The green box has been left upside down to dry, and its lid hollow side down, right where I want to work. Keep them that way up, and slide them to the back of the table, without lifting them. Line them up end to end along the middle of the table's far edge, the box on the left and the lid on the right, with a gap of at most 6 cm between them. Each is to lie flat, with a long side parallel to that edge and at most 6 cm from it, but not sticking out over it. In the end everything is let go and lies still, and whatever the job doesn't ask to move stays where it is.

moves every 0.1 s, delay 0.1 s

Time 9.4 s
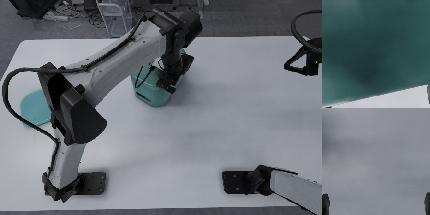C568 R588567310497589546600500505099 L514612327523597509553480582097

L446495512511527508500
L441496517512530509500
L441496520513531509500
L444497523513532509500
L445497524513532509500
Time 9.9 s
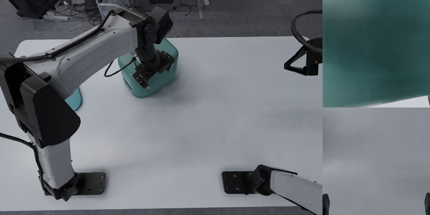C568 R588567310497589546600500505099 L494614332519598510576479561097

L452502530512532507500
L458506535511532505500
L461506539511531505500
L463508540511531505500
L467508542510529504500
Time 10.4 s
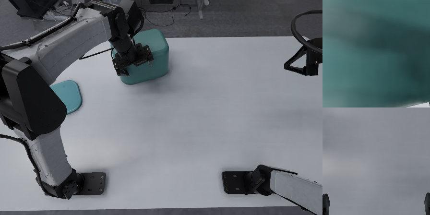C568 R588567310497589546600500505099 L475616346517597515593479530097

L469507542509527503500
L476505545510521502500
L482506545509517501500
L491504535507509500500
L496503525505502499500
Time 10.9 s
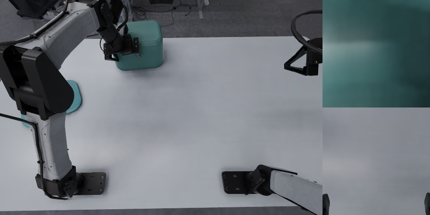C568 R588567310497589546600500505099 L463620364518596522598480505097

L500500512
L501498506
L501498504
L501498503
L501499503
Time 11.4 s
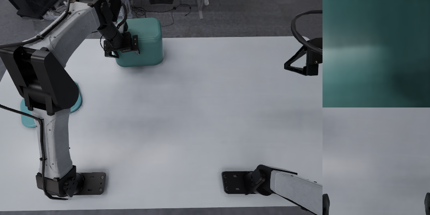C568 R588567310497589546600500505099 L462621368519595524598480503097

L501499502
L501499502
L501499502
L500499502
L501499502
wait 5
L500498495500501500464
L499496490500501500464
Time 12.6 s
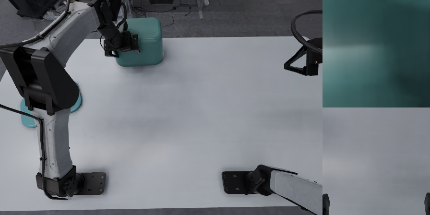C568 R588567310497589546600500505099 L462620369519595525598479503088

L490491476500503501483
L480483462500505502500
L460469456503511504500
L443467455503515506500
L430473458503522510500
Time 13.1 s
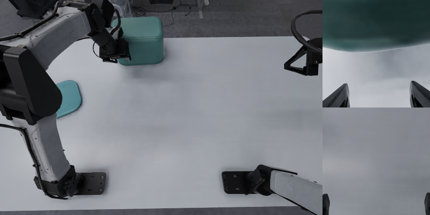C568 R588567310497589546600500505099 L455620359519596523598481500062

L425481459501527513500
L424489459498530514500
L423492460498532514500
L422493462497532515500
L421493462497533515500
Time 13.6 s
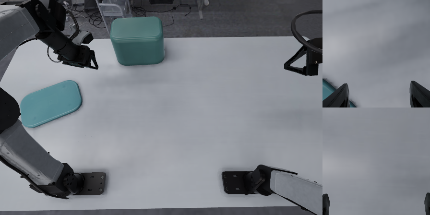C568 R588567310497589546600500505099 L422615345513598517597492476062

L421494464496533515500
L421495463495533514500
L421496464494533514500
L422497466493533514500
L422499468492533513500
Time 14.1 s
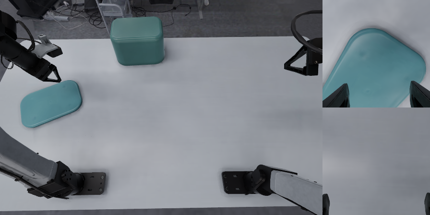C568 R588567310497589546600500505099 L389614333503600509585502448062

L422505467490533512500
L423511464488533510500
L425512462487532509500
L432515458486530508500
L438517454486529508500
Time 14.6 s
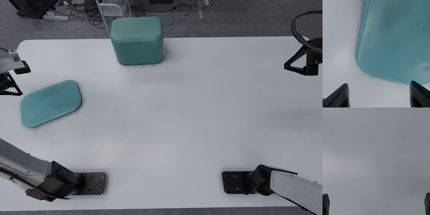C568 R588567310497589546600500505099 L355617320493600501565506424062

L458520453488524506500
L474522455490520505500
L498520461490513501500
L509509470493509501500
L508494483496506503500
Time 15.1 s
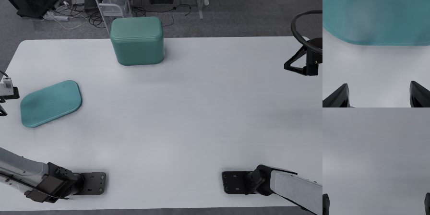C568 R588567310497589546600500505099 L341629305489599493548499412062

L506488488498504503500
L504487491498503503500
L504490491498502502500
L504491491498502502500
L504491491498502502500
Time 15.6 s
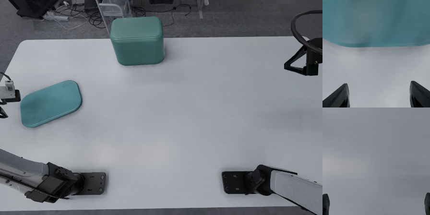C568 R588567310497589546600500505099 L342629303488599493545499411062

L503491493498501502500
L502494495
L502499496
L502502498
L502501499
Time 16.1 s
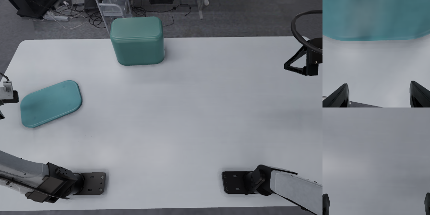C568 R588567310497589546600500505099 L342627302485599492544499410062

hold
hold
L504516501500501496500
L507530502500501492500
L508542501500501491500
L505550502501501492500
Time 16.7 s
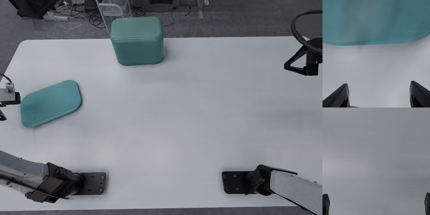C568 R588567310497589546600500505099 L343629301486599491544498410062

L511550504500500492500
L515543507500499493500
L513523509501498497500
L510508509502498501500
L514505513503498499500
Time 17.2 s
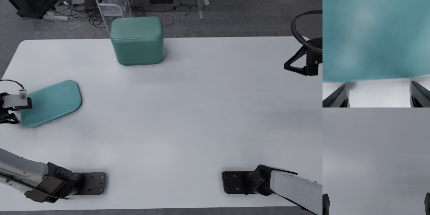C568 R588567310497589546600500505099 L344641302489599491544497410062

L517503514504499498500
L521503517504500497500
L524503519504501496500
L535503525504503496500
L544503530504504495500
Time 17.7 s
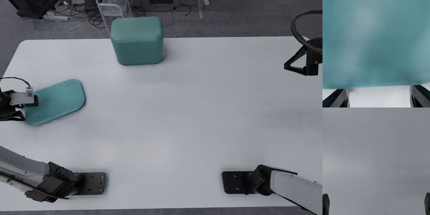C568 R588567310497589546600500505099 L350641305488599492542497409062

L554503531504506494500
L557503530503507493500
L558503528502507492500
L557504528502507493500
L558504526502506493500
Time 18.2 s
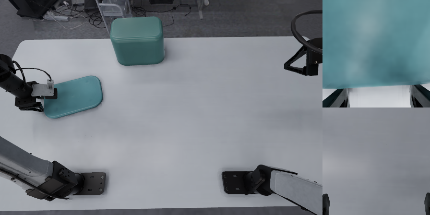C568 R588567310497589546600500505099 L368641317490599494530497405062

L560503524502506493500
L561503521502505492500
L562503518501505492500
L562506519500504492500
L561510521500503492500
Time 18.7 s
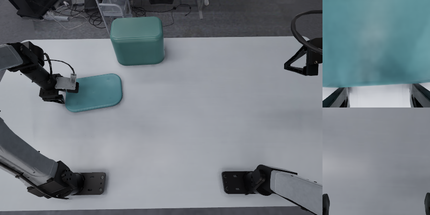C568 R588567310497589546600500505099 L390641326493600496518498402062

L561509519500502493500
L561509517500501493500
L563510514499500493500
L563509512498499493500
L563509510498499492500
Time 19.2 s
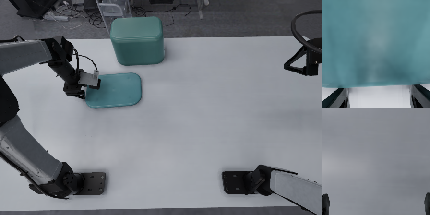C568 R588567310497589546600500505099 L412641332496600498509498400062

L563509508498498492500
L564509507498498493500
R501500500500501500500 L565509506497497493500
R499504499499503500500 L565509505498497493500
R496508499498505500500 L565510504497498493500
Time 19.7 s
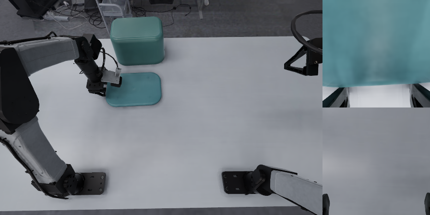C568 R588567310497589546600500505099 L435641335500600498505498400062

R488518498497508501500 L564509504497499493500
R481524497496510501500 L565510504497500494500
R471535494495512501500 L564510503497501494500
R464542494494514501500 L565511502496502494500
R458548493492515501500 L564510503496503494500
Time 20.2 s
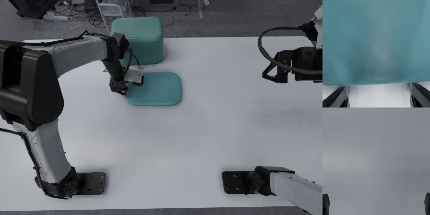C568 R578578309497592539600503501099 L459641337503600498500498400062

R456551493492516501500 L565511502496503494500
R452550493491516501500 L565511501496504493500
R449550493489515501500 L565512498496503494500
R451551494489513500500 L562512496496503494500
R454551494491511499500 L560512494496502495500
